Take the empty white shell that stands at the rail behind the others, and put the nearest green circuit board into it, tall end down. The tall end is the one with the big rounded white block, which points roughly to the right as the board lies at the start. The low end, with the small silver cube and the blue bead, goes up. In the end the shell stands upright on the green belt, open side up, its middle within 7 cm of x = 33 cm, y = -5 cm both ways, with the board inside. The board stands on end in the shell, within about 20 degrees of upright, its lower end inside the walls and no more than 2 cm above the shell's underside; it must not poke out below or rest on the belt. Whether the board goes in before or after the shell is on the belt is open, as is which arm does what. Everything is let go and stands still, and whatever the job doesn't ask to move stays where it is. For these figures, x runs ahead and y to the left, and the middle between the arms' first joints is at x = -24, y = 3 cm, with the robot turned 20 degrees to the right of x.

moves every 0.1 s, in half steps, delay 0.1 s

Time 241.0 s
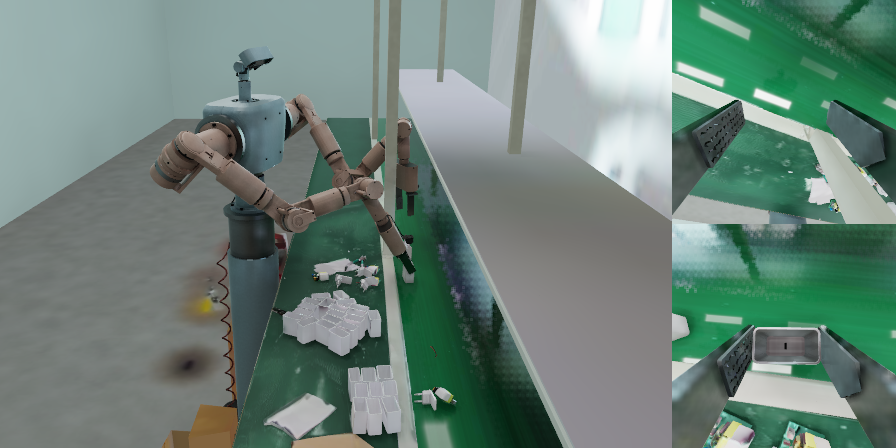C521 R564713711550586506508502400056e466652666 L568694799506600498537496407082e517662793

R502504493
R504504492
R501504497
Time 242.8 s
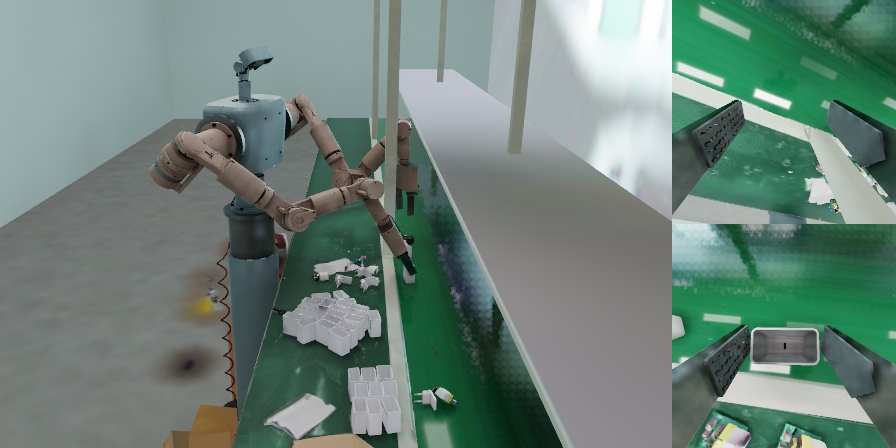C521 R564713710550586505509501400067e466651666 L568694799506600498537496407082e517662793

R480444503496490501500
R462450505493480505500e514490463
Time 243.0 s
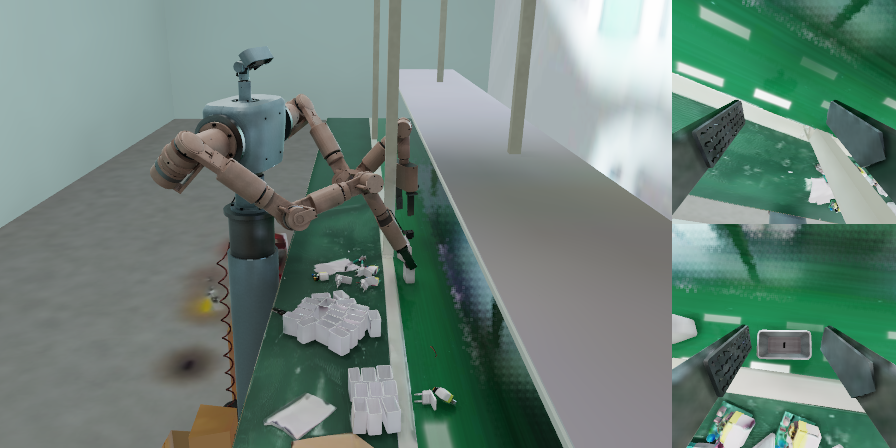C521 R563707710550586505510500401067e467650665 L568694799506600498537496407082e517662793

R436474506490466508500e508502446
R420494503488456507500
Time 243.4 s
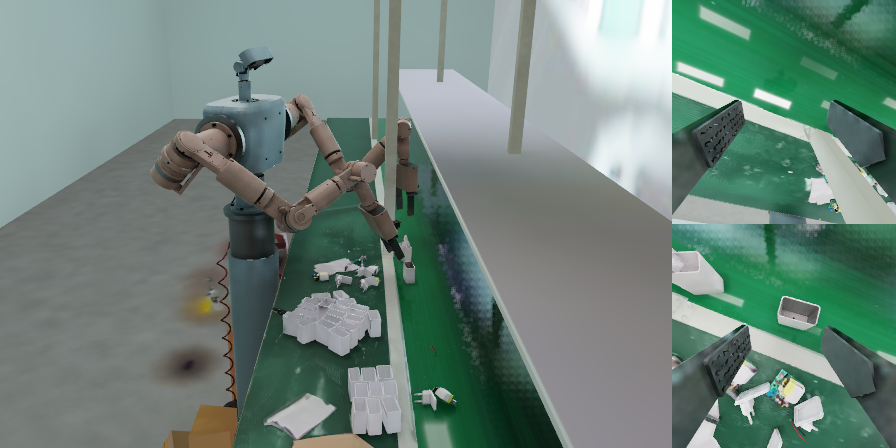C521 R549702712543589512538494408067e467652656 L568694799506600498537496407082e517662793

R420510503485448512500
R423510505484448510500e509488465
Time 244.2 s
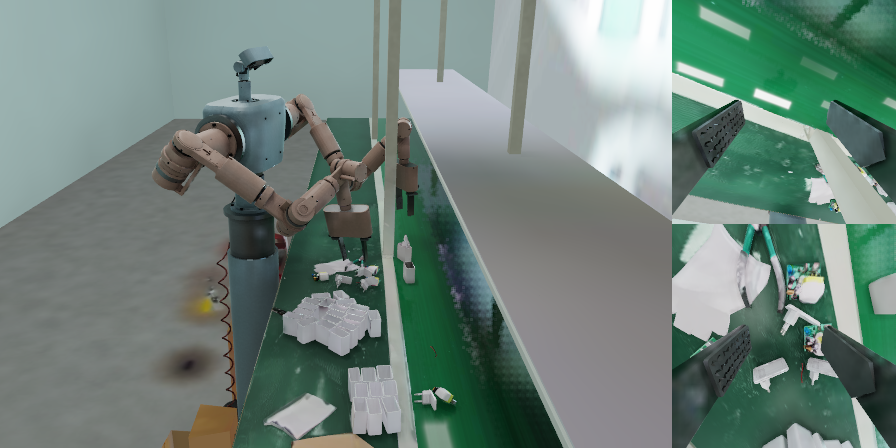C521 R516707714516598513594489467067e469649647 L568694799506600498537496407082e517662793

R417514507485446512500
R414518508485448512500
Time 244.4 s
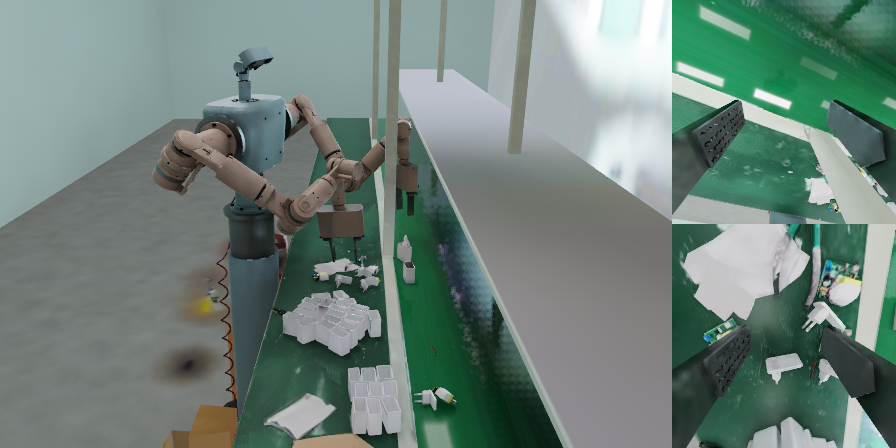C521 R507708715510599510599492488067e470648647 L568694799506600498537496407082e517662793

R420522508486456509500
R428524507488464507500
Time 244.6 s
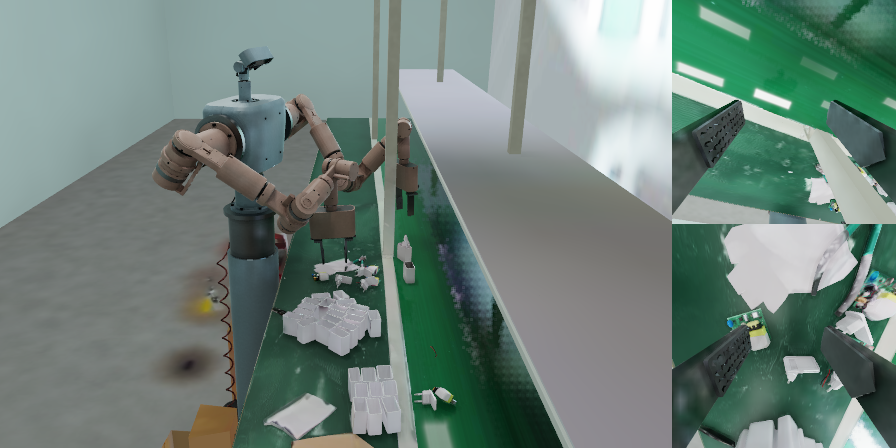C521 R498710715504600506600495507067e470648649 L568694799506600498537496407082e517662793

R440522505491474505500
R451518505495482504500
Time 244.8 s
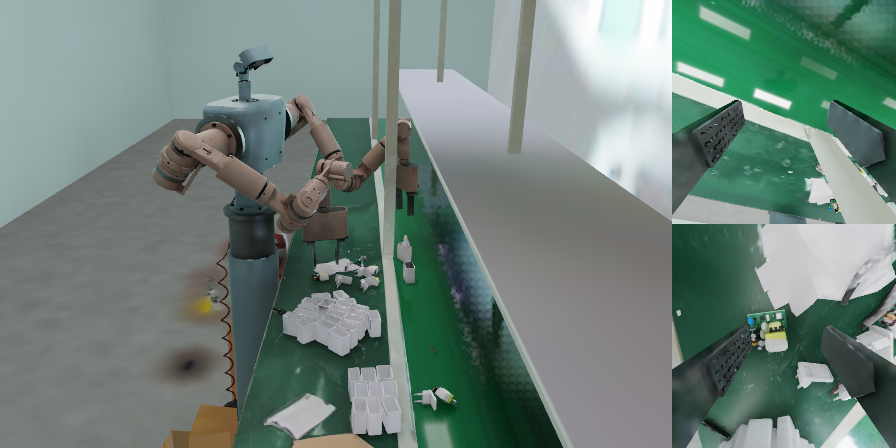C521 R491712716502600502598498519067e469649651 L568694799506600498537496407082e517662793

R475510503499490503500
R494502502
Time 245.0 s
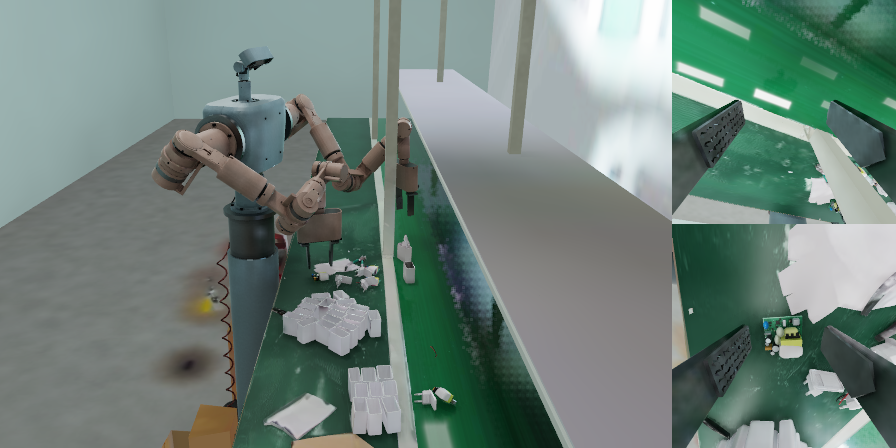C521 R487714716500600501597500525067e469650651 L568694799506600498537496407082e517662793

R500500500
hold
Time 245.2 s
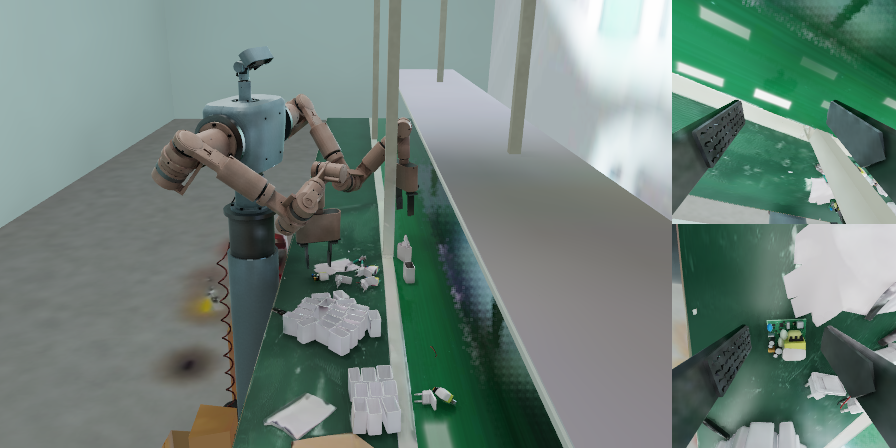C521 R486714717500600501597500526067e468650651 L568694799506600498537496407082e517662793

hold
R499522504500494500500
R500542506500488500500
R499542503500494500500
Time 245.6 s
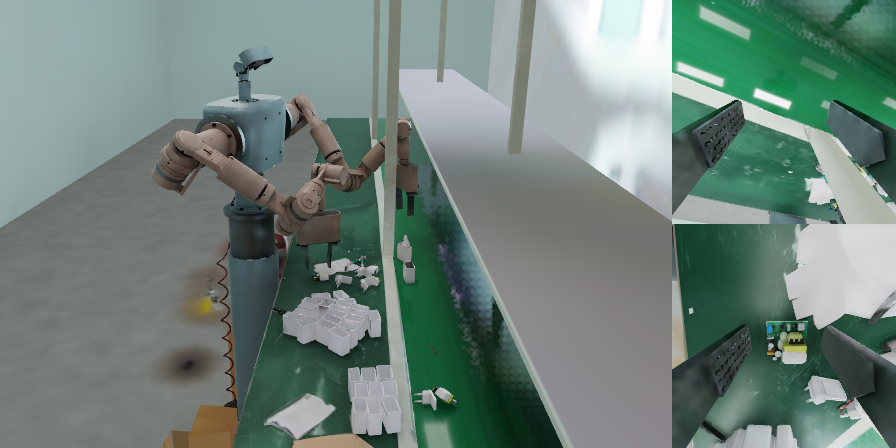C521 R486717717500600501596500529067e468651651 L568694799506600498537496407082e517662793

R498536501
R498520501
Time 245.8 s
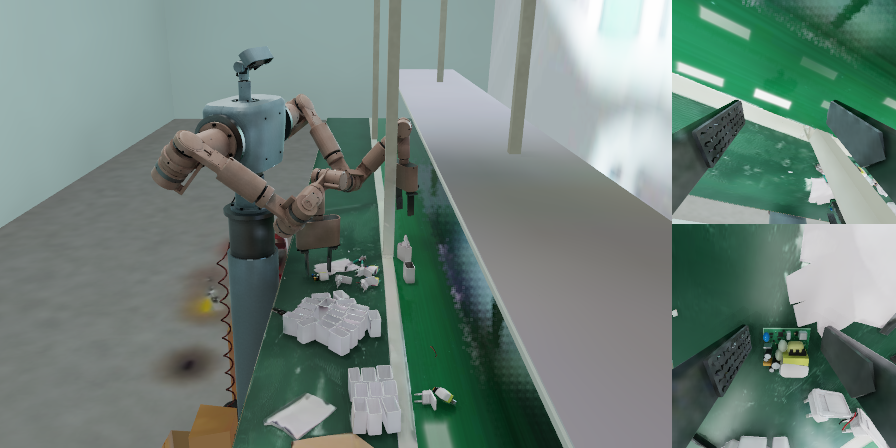C521 R486721717500600501595500531067e467652652 L568694799506600498537496407082e517662793

R497506499
hold
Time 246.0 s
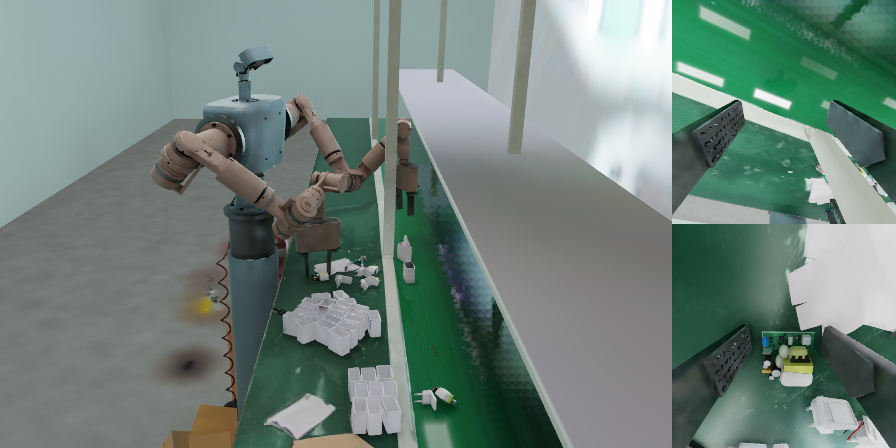C521 R486722717499600501595500531067e466653651 L568694799506600498537496407082e517662793

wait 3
R502500499500500500495
R500500500500500500495
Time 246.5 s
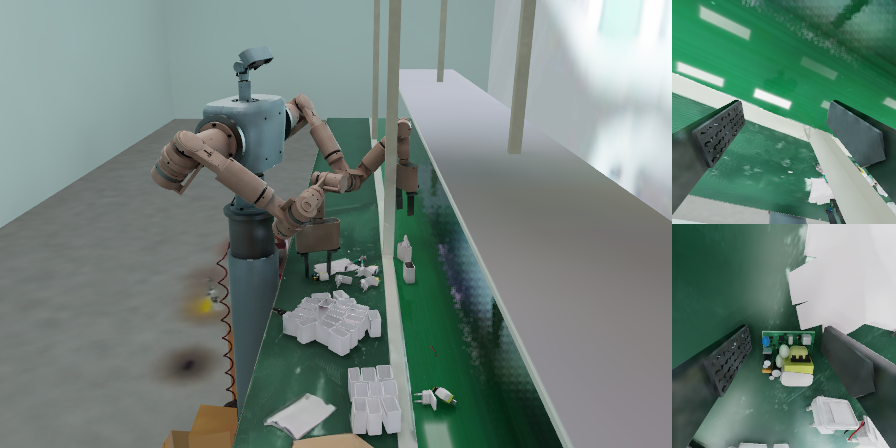C521 R486723717499600501595500531066e466653651 L568694799506600498537496407082e517662793

R500500500500500500491
R502500499500500500491
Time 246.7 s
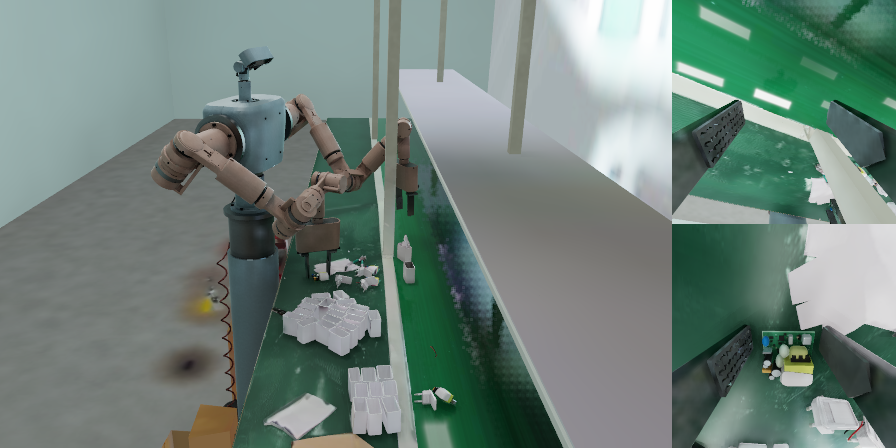C521 R486723717499600501595500531062e466653651 L568694799506600498537496407082e517662793

R500500500500500500491
R500500500500500500491
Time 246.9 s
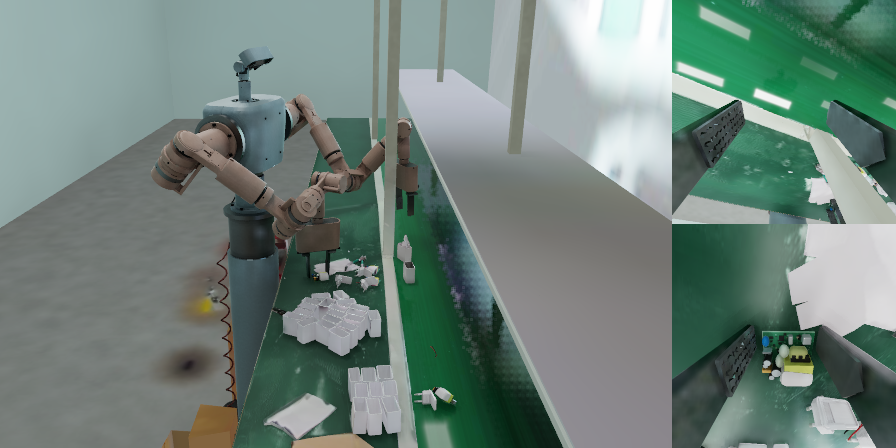C521 R486723717499600501595500531056e466653651 L568694799506600498537496407082e517662793

R500500500500500500491
R500500500500500500491
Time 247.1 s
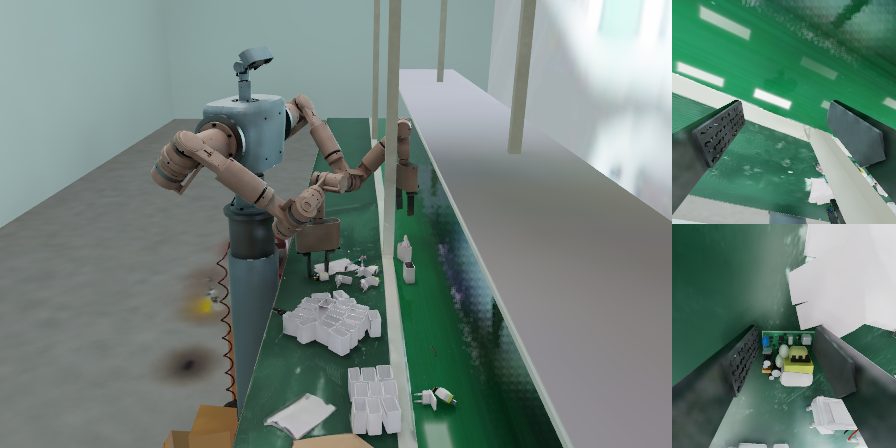C521 R486723717499600501595500531050e466653651 L568694799506600498537496407082e517662793

R500500500500500500491
R500500500500500500491
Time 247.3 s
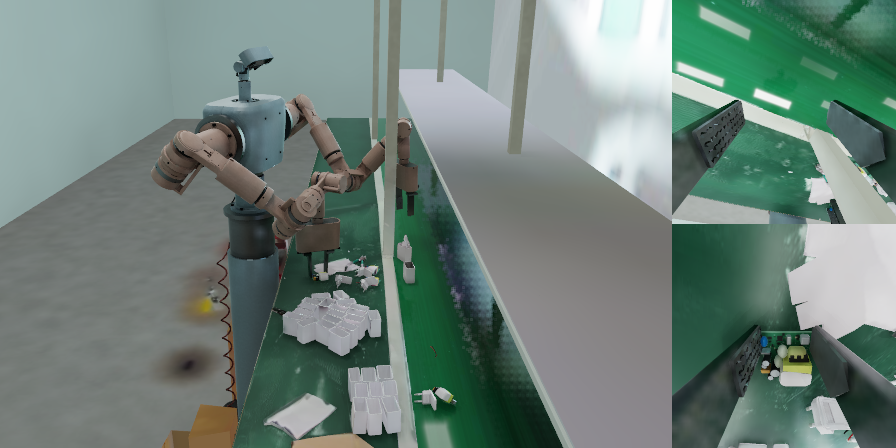C521 R486723717499600501595500531045e466653651 L568694799506600498537496407082e517662793

R500500500500500500491
R500500500500500500495
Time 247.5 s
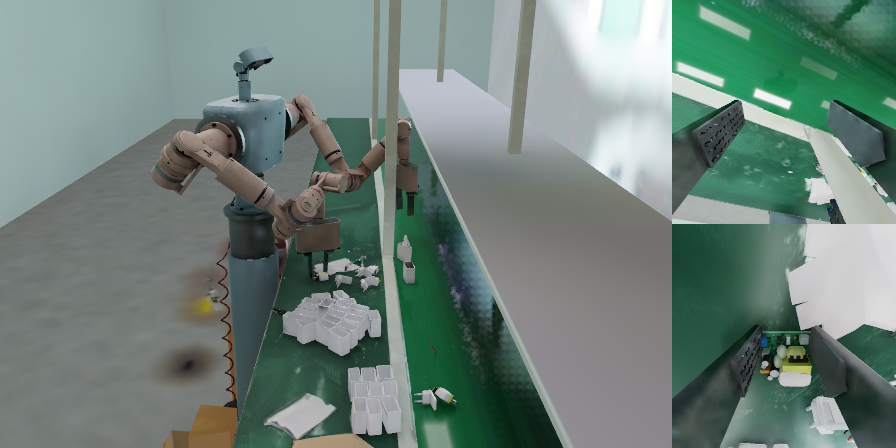C521 R486723717499600501595500531044e466653651 L568694799506600498537496407082e517662793

R500500500500500500495
R500474500500500500495
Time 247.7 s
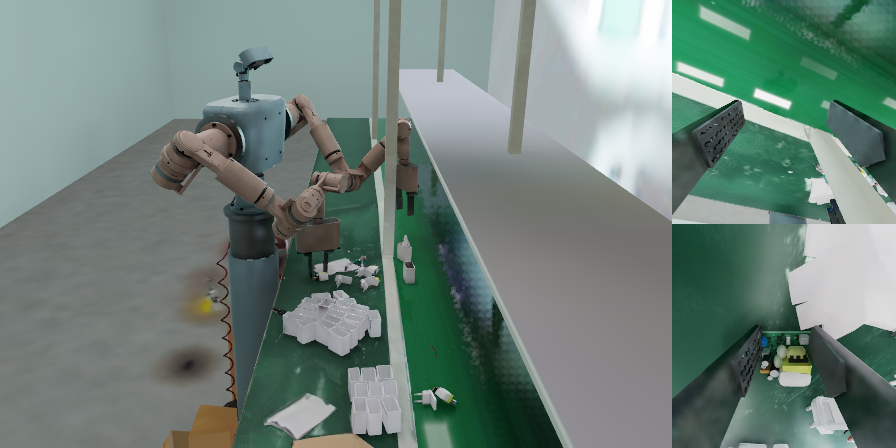C521 R486723717499600501595500531044e466653651 L568694799506600498537496407082e517662793

R500446500500500500505
R507434502500502494500
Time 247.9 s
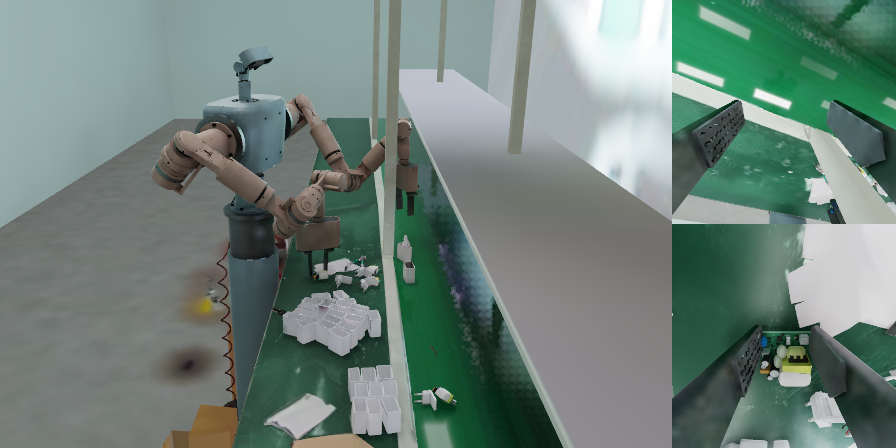C521 R486719717500600501595500530044e467652651 L568694799506600498537496407082e517662793

R513434502500504489500
R527440499503514478500
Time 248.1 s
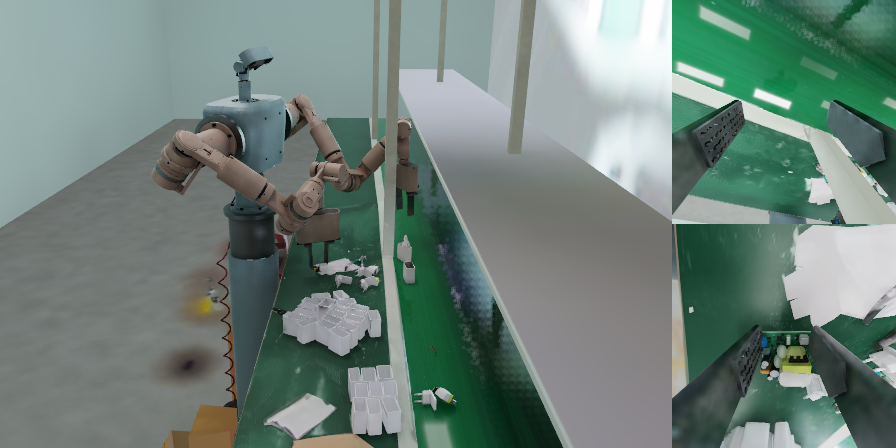C521 R487713717502600501596498529044e469649652 L568694799506600498537496407082e517662793

R539446496504522469500
R557456494506526464500
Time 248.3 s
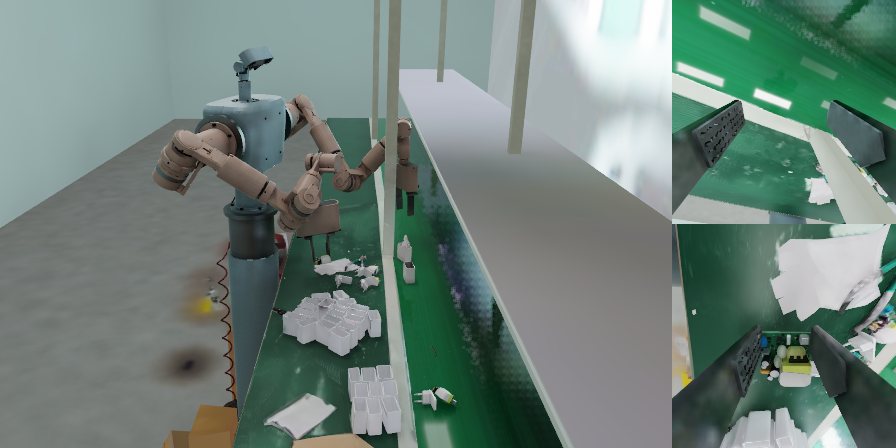C521 R490706718512599502597488522044e470647651 L568694799506600498537496407082e517662793

R570466494507532461500
R574478492508534463500
